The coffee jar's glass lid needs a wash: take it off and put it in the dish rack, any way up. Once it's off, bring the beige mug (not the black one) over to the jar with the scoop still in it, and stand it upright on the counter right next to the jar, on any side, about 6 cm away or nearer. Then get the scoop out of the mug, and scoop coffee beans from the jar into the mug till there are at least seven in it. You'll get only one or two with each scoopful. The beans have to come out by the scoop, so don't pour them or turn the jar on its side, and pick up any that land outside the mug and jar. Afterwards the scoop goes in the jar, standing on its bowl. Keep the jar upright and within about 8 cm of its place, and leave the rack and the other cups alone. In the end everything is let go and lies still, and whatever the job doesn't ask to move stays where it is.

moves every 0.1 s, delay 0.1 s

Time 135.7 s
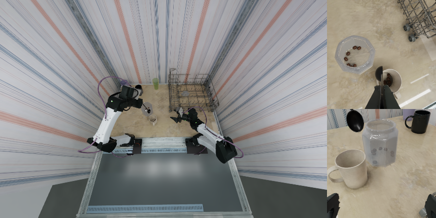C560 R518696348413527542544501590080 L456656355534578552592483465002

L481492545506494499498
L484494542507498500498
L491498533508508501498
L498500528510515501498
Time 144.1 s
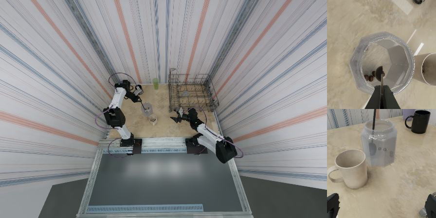C560 R518696348413527542544501590080 L446689379553584510559471425002

L504483511506502491498
L504483513507502492498
L504483515508501492498
L504483516508501492498
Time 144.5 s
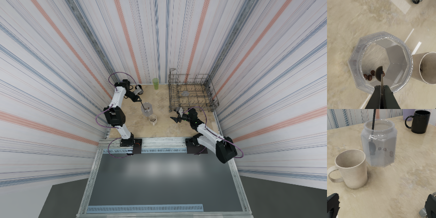C560 R518696348413527542544501590080 L446688379554584508559469425002

L504486513507501493498
L504490510505501494498
L504495506504501496498
L502497505503500497498
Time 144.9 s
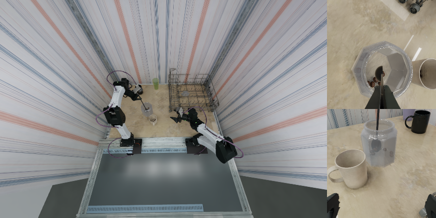C560 R518696348413527542544501590080 L446685381559580511557470423002

L501498504
L500499503
L499500502
hold
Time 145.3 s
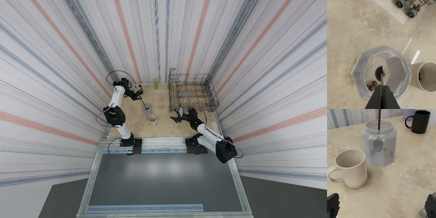C560 R518696348413527542544501590080 L447684382561579512556469423002

hold
hold
hold
hold
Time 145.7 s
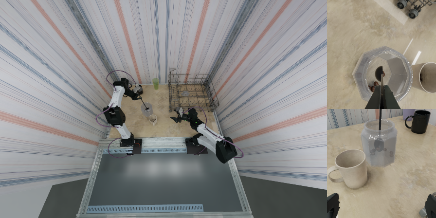C560 R518696348413527542544501590080 L447684382561579513556470423002

hold
L498499499498497499498
L497497499496495498498
L494491500494489495498
L491486501493484493498
L489481503492481491498
L489477502492479490498
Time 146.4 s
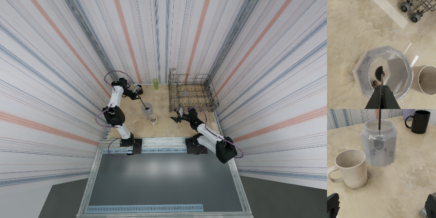C560 R518696348413527542544501590080 L443683383562577516563463432002

L489473501493479490498
L490471500494479490498
L490467498496478491498
L491463496498478491498
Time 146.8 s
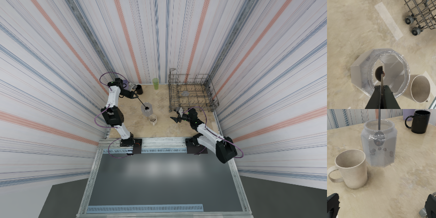C560 R518696348413527542544501590080 L438681384564574521571453448002

L492461492500478492498
L492463489500477492498
L494466485501477493498
L495467483502477494498
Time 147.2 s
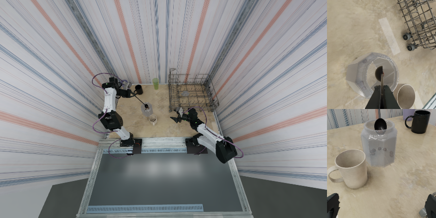C560 R518696348413527542544501590080 L435672382562570534578448465002

L500468479504480495498
L502470476505483497498
L511479470504494498498
L517487467503503500498
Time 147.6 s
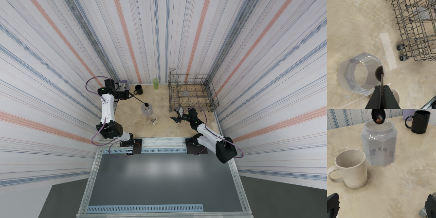C560 R518696348413527542544501590080 L435663374559566547580445477002

L524497466502511501498
L530502463501516500498
L535511463502518501498
L535517465503518502498
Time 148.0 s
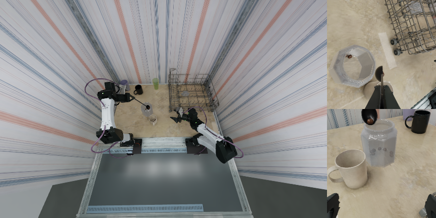C560 R518696348413527542544501590080 L441663365563565543578445469002

L531524470504515504498
L526526478506512506498
L520526487510506510498
L514525494512502513498
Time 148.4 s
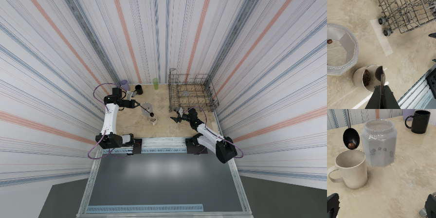C560 R518696348413527542544501590080 L450671355567567533574446460002

L511518497513498516498
L509512500513495517498
L509505500514494518498
L508502499514492518498
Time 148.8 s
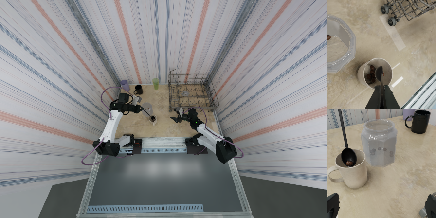C560 R518696348413527542544501590080 L457679350560572534577460451002

L508499499515491518498
L508497500515490518498
L508496501516490517498
L507494502516489516498
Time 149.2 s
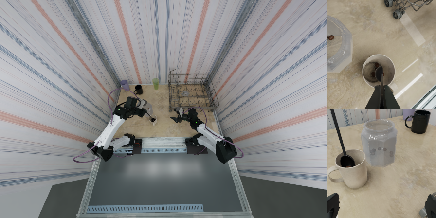C560 R518696348413527542544501590080 L463680345548578540581479446002

L507493502517489515498
L506491502517490514498
L507490502517490513498
L507489502515491512498
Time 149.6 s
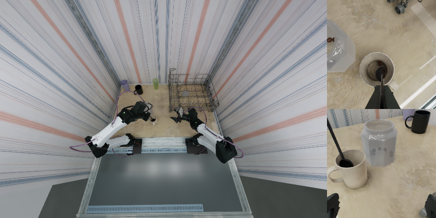C560 R518696348413527542544501590080 L470681340537580548582497442002

L507487501513492511498
L506482501512493510498
L502476501509495506498
L498473500506496503498
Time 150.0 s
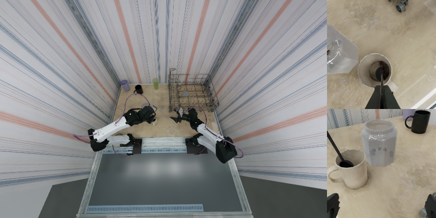C560 R518696348413527542544501590080 L476680337528580553580511441002

L490465504502496498498
L486458506499497494498
L482457511497494491498
L479461514497491490498
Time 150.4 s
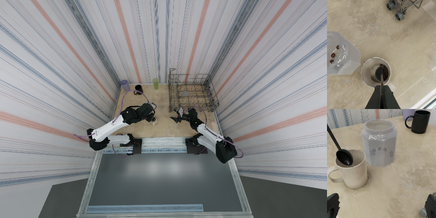C560 R518696348413527542544501590080 L474671338531579554582506444002

L479471515497488491498
L479476516496486491498
L479479517496483491498
L479478517497481490498
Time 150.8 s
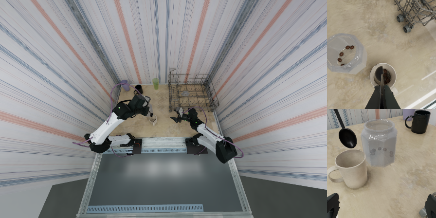C560 R518696348413527542544501590080 L467662344531578555590496456002

L479479518498480490498
L477480520499478491498
L477483525500477493498
L477485529501476495498
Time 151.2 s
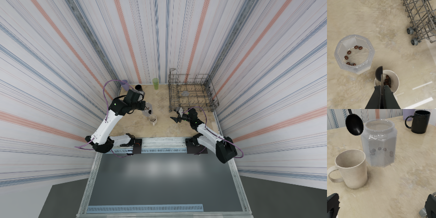C560 R518696348413527542544501590080 L460657351526577558596486475002

L477488533502475497498
L476489535502474498498
L476491534503472500498
L476492532504471500498
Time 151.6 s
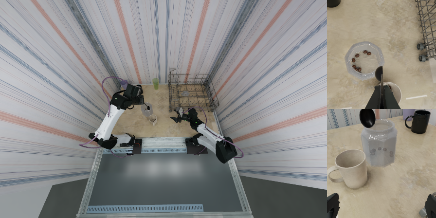C560 R518696348413527542544501590080 L455656361517578560598482496002

L480497524503470501498
L483500518502469501498
L487503512502469501498
L490505507501470502498
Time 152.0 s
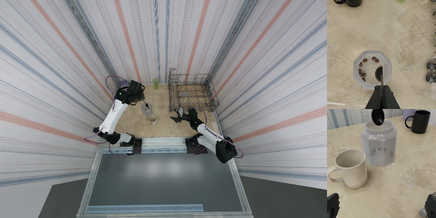C560 R518696348413527542544501590080 L452658368502580560596482520002

L494507504501471502498
L494507503501471502498
L494508503501471502498
L493507503501471503498
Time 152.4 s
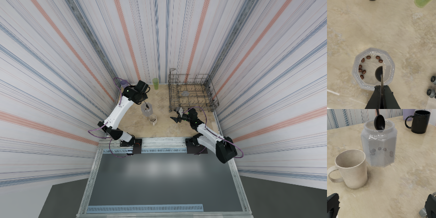C560 R518696348413527542544501590080 L453664369489583555589483543002

L494507504502472503498
L494508504502473503498
L493510504503474502498
L493511505503475501498
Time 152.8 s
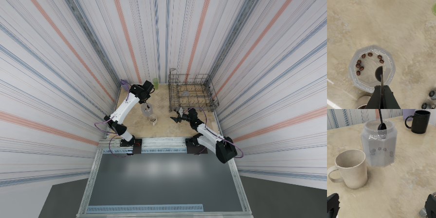C560 R518696348413527542544501590080 L455669372479585548576483563002

L493513505504477499498
L493514506505478498498
L491518504506480496498
L490525504506481495498
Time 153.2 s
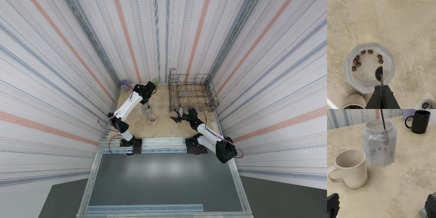C560 R518696348413527542544501590080 L455675372475587543561480577002

L489527503506482495498
L489520503508482493498
L490509502509486494498
L490501500508489496498
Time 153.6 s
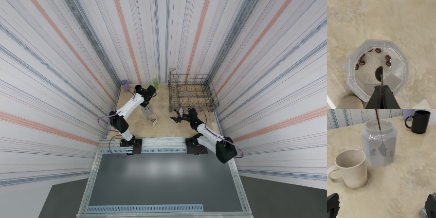C560 R518696348413527542544501590080 L453688372472589536548481586002

L492494501508493498498
L493491501507495500498
L493491500506496501498
L493490500505496502498
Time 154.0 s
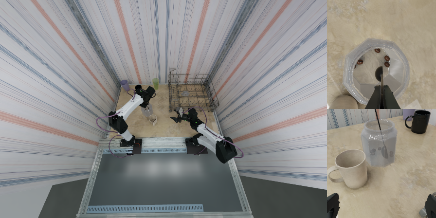C560 R518696348413527542544501590080 L452689372473589537543477587002

L492490500505497502498
L492490500505497502498
L493491500505498502498
L493493500504498503498
